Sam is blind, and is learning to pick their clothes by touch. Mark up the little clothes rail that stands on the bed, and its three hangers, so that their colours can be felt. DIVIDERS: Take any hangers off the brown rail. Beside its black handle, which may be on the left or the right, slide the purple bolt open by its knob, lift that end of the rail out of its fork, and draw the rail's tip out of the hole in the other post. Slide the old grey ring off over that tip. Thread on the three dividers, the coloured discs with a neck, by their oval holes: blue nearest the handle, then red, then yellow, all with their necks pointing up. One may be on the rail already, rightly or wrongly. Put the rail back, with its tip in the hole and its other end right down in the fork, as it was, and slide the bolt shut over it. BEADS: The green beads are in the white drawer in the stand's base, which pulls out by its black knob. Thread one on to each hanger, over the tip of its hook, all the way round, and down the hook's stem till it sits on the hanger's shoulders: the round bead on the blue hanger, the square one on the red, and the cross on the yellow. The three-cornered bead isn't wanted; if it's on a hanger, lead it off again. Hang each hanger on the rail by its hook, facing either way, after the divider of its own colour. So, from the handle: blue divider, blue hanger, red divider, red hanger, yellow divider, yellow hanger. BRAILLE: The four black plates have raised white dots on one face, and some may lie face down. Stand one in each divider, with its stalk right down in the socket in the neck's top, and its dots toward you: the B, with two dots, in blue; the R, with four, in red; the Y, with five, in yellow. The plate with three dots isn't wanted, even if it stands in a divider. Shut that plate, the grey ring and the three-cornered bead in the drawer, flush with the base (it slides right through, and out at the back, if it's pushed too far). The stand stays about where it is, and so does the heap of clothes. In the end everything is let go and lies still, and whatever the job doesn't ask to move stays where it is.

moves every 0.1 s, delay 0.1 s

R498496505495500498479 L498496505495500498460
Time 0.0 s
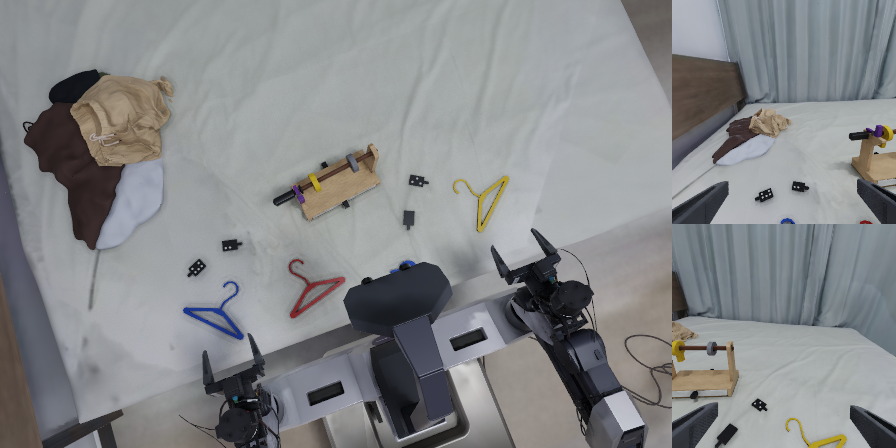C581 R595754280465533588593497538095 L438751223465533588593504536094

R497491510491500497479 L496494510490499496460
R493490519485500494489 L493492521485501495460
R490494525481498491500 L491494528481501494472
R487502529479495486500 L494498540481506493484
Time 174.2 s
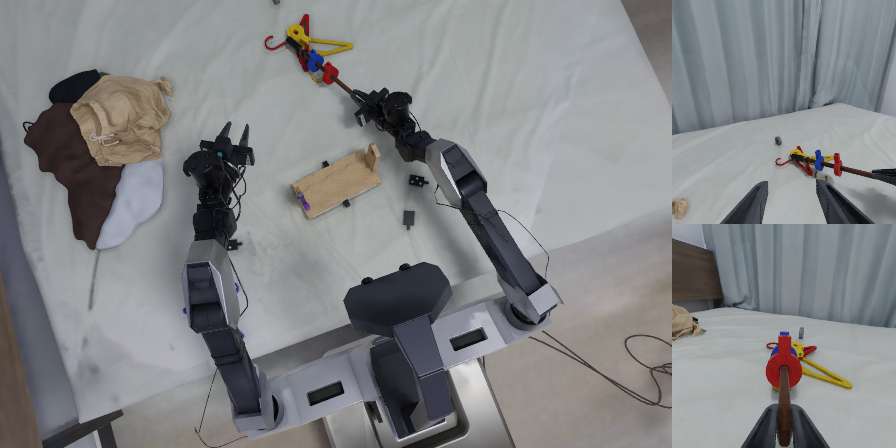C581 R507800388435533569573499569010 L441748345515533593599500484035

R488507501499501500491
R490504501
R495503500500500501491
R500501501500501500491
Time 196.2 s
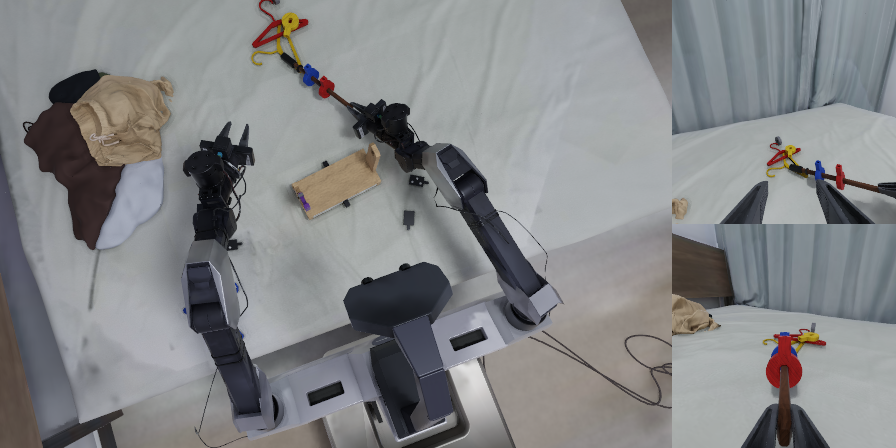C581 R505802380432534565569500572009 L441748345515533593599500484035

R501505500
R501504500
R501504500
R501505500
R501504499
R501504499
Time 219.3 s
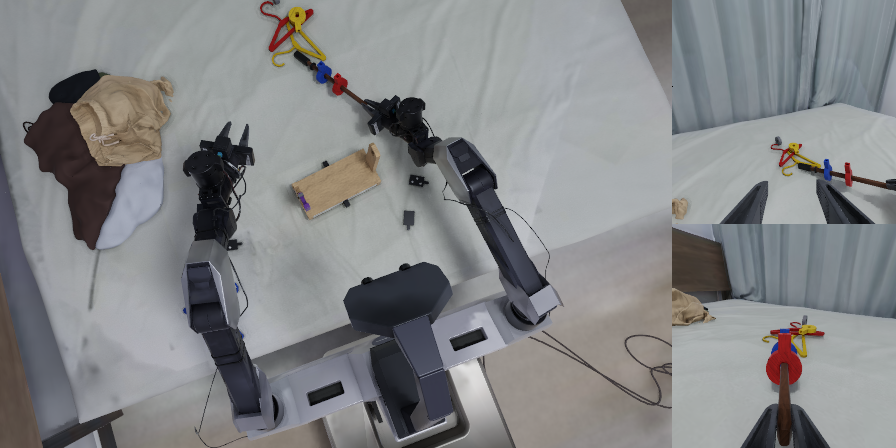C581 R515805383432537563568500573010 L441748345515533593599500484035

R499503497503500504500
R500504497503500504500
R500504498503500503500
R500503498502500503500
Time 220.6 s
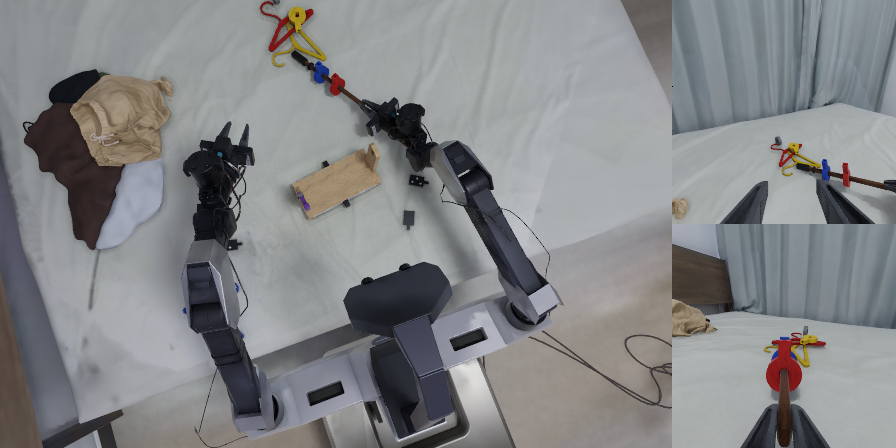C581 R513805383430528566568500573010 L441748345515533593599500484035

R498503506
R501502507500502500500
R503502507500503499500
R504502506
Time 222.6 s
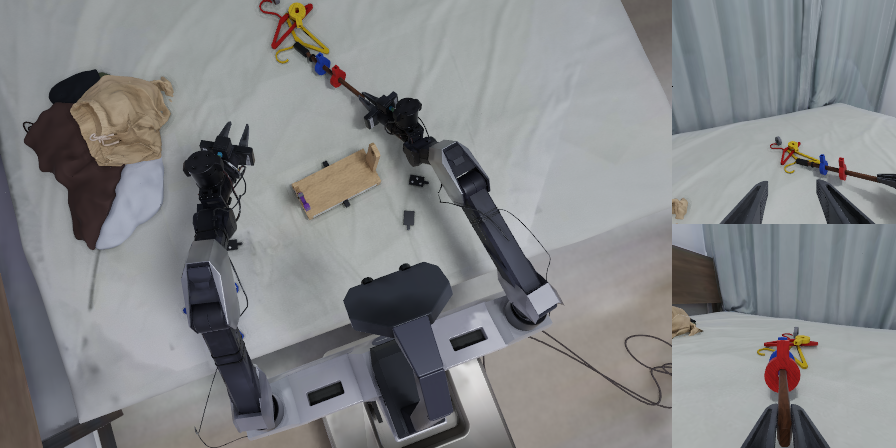C581 R514805388434528570573500569010 L441748345515533593599500484035

hold
hold
hold
R501499498500499500490
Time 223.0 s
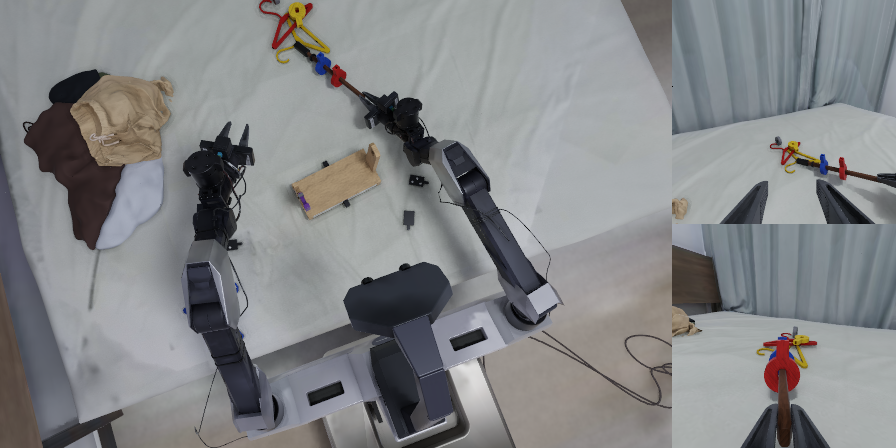C581 R514805388435528570573500568010 L441748345515533593599500484035

R502498496
R505498494500498500491
R506497493
R508497493500498500491
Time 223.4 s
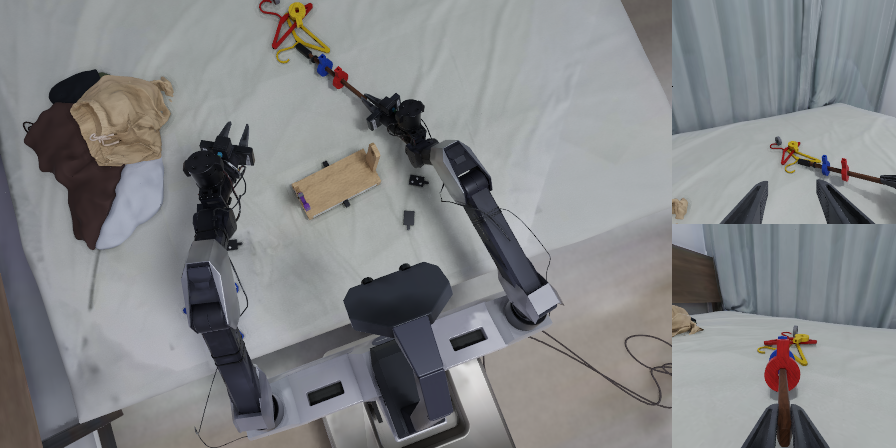C581 R516805387434529570573500569009 L441748345515533593599500484035

R508497494
R508496495500498501491
R508496496
R505496498
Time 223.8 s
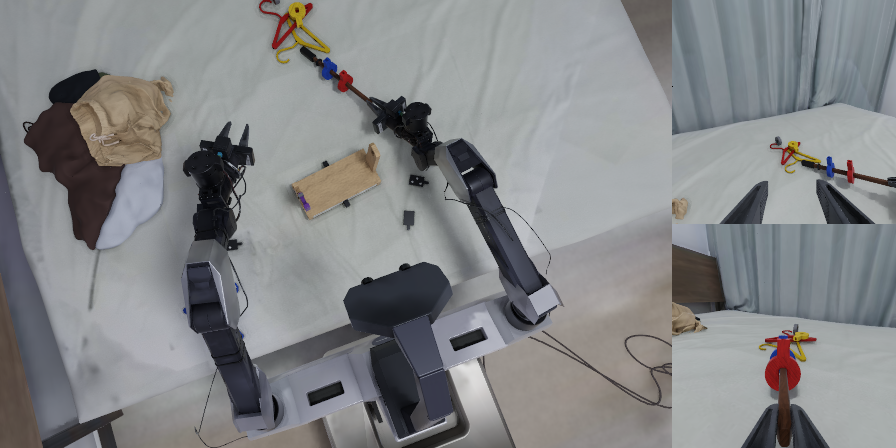C581 R519805385433529568571500570009 L441748345515533593599500484035

R504496498
R504496498501498500491
R505496498
R505496499
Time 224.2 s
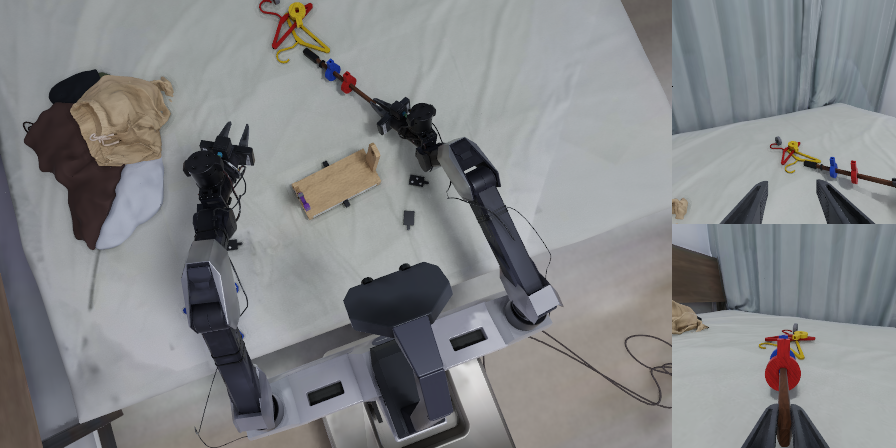C581 R522806384432529568571500571009 L441748345515533593599500484035

R504496498
R502497499
R499496499
R498497499
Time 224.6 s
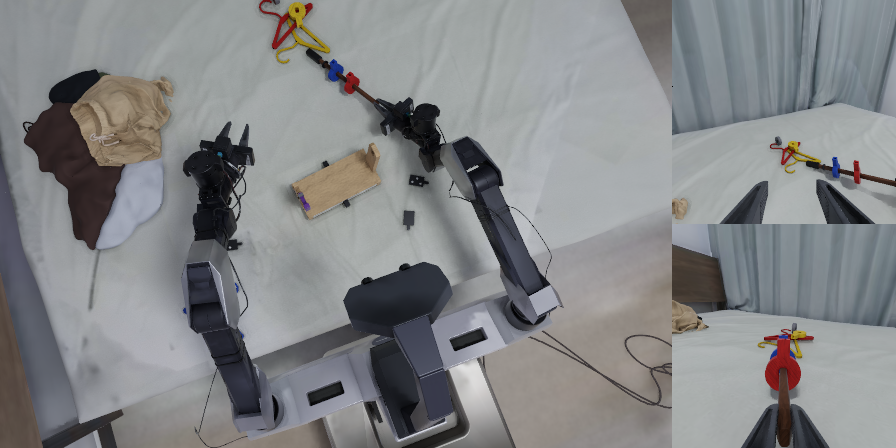C581 R524806384432529568571500571009 L441748345515533593599500484035

R498497499
R498497499
R498497500
R498497500
R498497499
R499498500
R499497500
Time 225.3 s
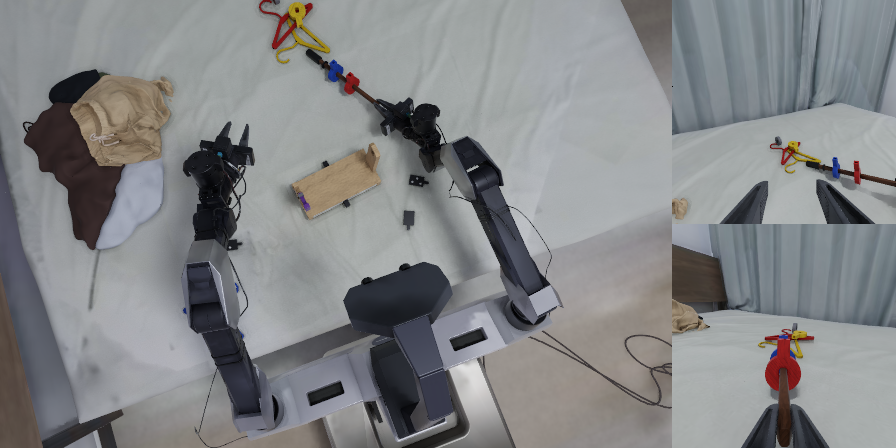C581 R524805383432529567570500571009 L441748345515533593599500484035

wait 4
R500503500501500501491
R501508499501500502491
R502513498502500503491
R502516498502500504491
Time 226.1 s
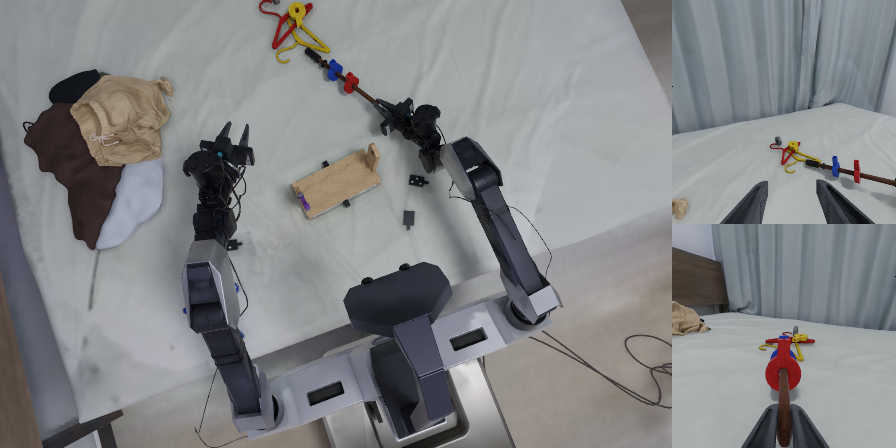C581 R524805383431526568570499572009 L441748345515533593599500484035

R503518498502500504491
R504520498502501503491
R504519499503501504491
R504517499503500504491
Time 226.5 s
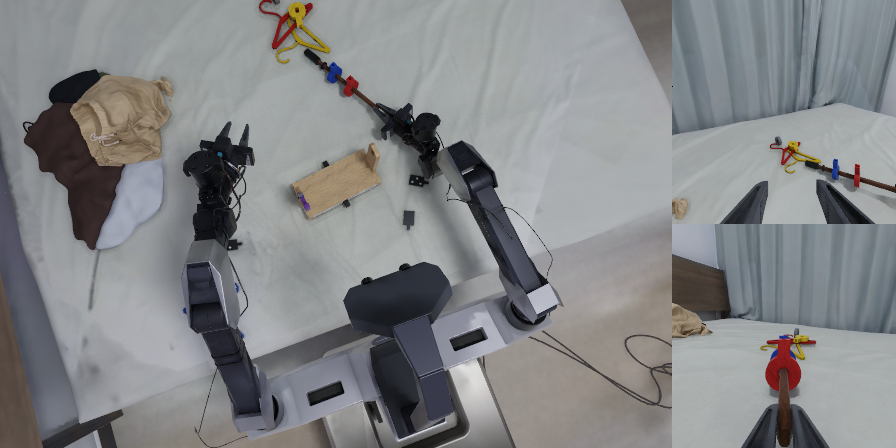C581 R524810382430519568570500572009 L441748345515533593599500484035

R504515498
R503511499
R502507500500501501491
R502508500501501502491
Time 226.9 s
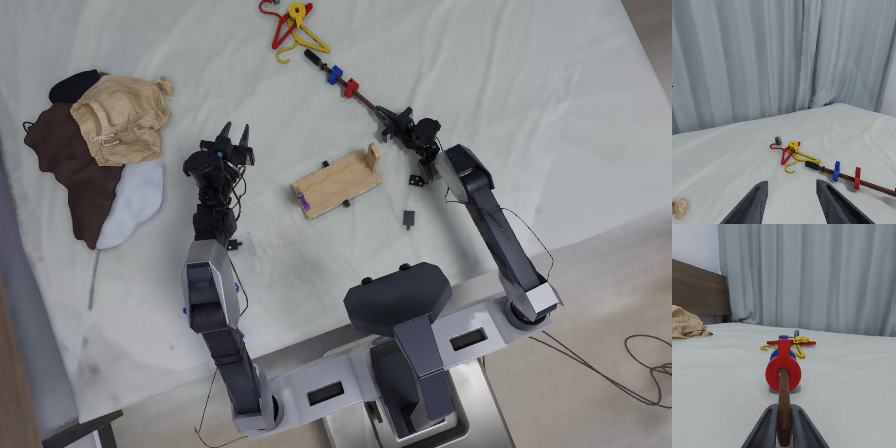C581 R525814382429516569569500572009 L441748345515533593599500484035

R502509499
R502509499
R502508500500501501491
R502507500499501501514
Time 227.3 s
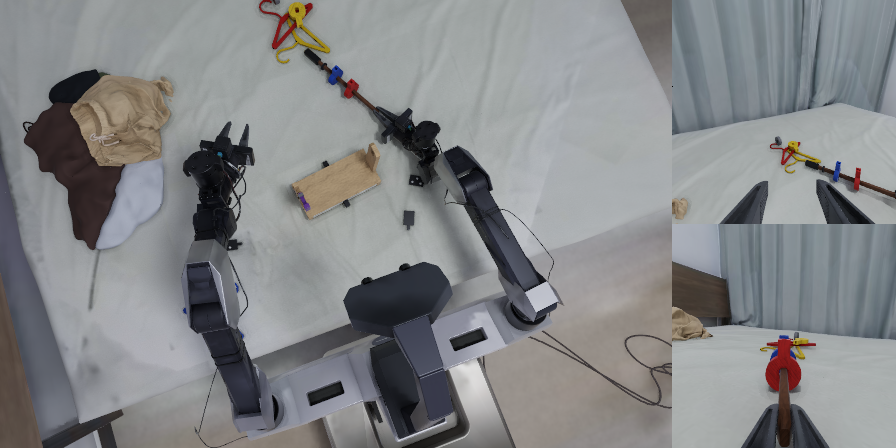C581 R524815382429513569570500572009 L441748345515533593599500484035

R502505500
R502505499
R502506499499500500492
R502506499499500500491
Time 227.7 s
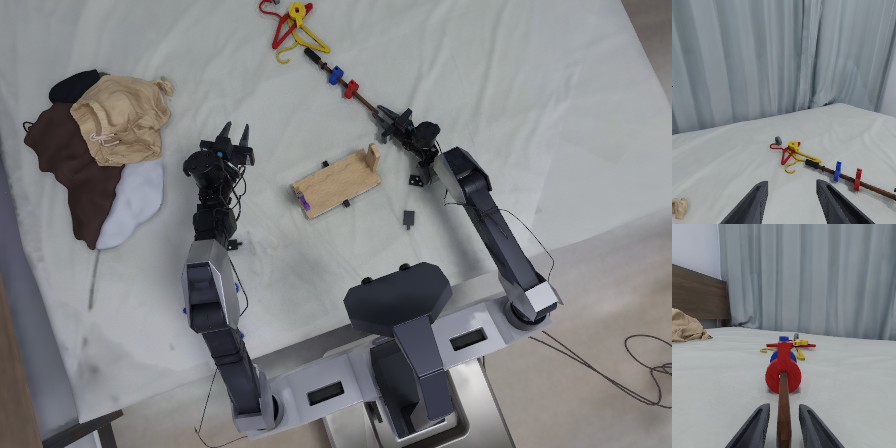C581 R524815382429512569570500572020 L441748345515533593599500484035

R502505500499501499495
R502505499
R501503499
hold
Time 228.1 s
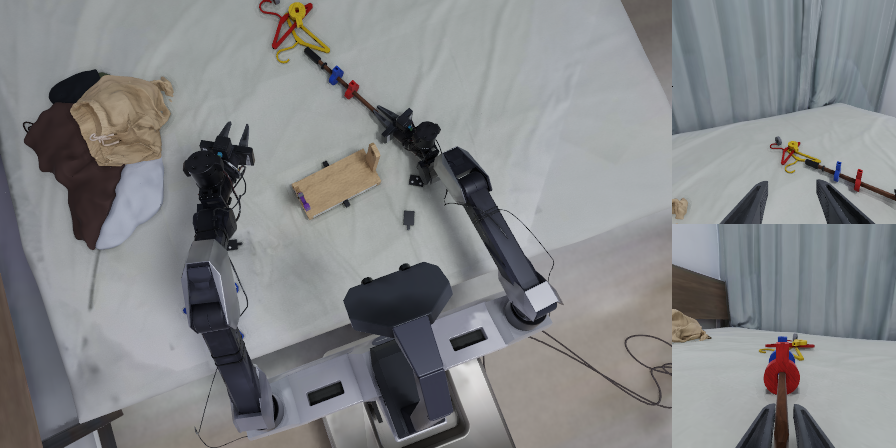C581 R525815382429512570570500571014 L441748345515533593599500484035

R500502500
R500503500500499500500
R501505499
R501506500500499499500
R500504500
R500502500501499500500
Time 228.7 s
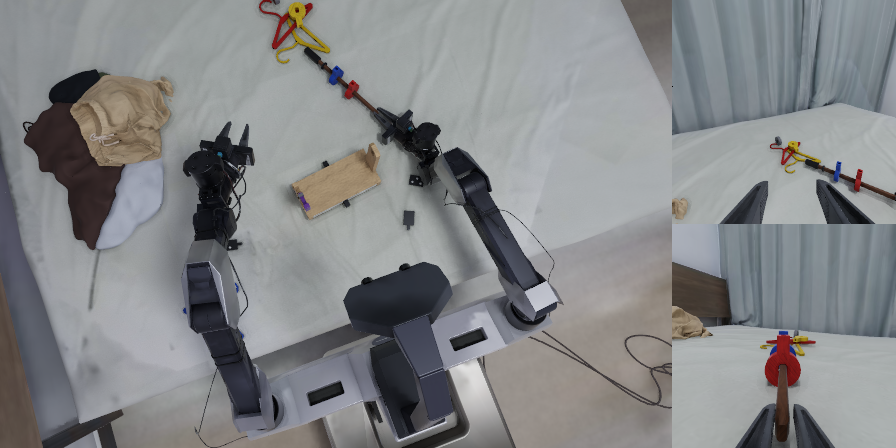C581 R525818382429513569570500572014 L441748345515533593599500484035

hold
hold
hold
R500497501
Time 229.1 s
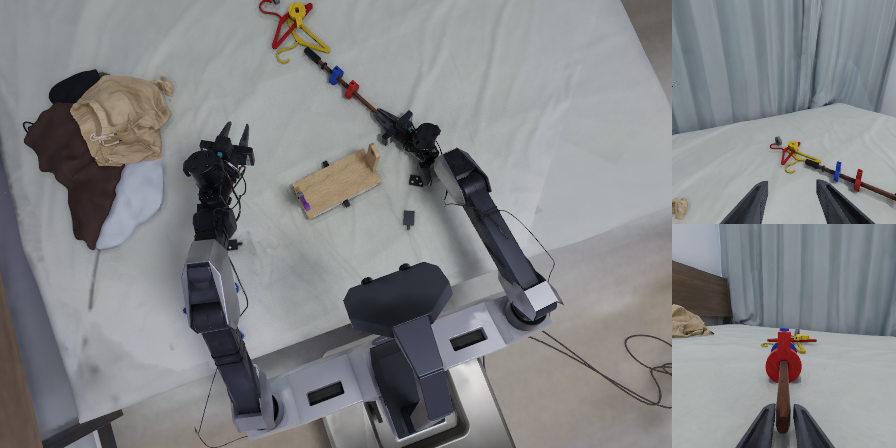C581 R525819382428513568569500572014 L441748345515533593599500484035

R500498501
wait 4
R500500500
R500501500
R500503501
R500504500
R500506499
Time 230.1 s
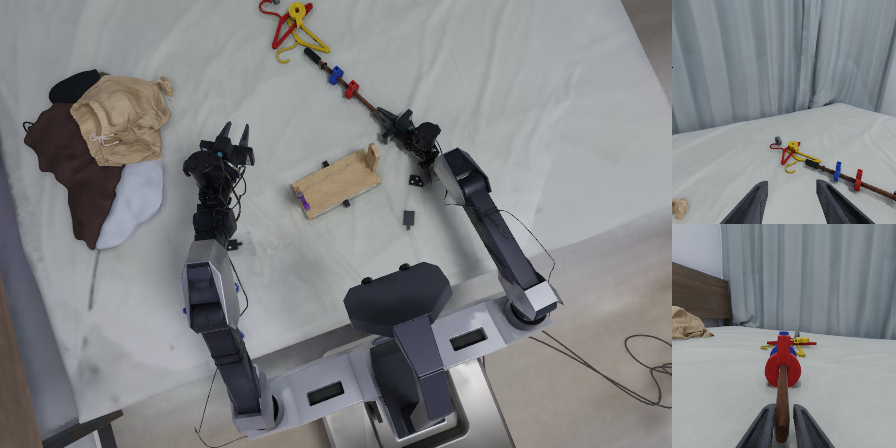C581 R525818382428511568569499573014 L441748345515533593599500484035

R500507500
R500506500
R500506499
R500505499498500499486
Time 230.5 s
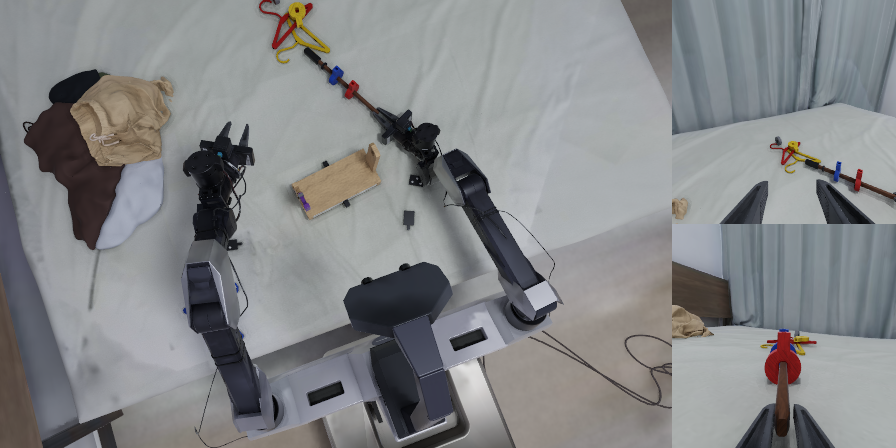C581 R525819382428511568569499573014 L441748345515533593599500484035

R500503499498500499486
R500502499499500500491
R500503499499500500491
R500503500499500500491
hold
R501502499
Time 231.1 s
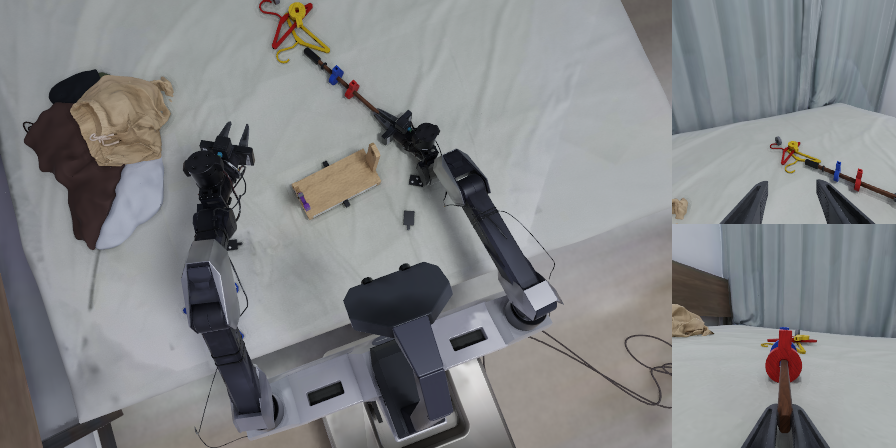C581 R525819382428512568569499573009 L441748345515533593599500484035

R501502499
hold
R499497500499500499506
R498492500
R497489500497500497500
R497485500497500497500
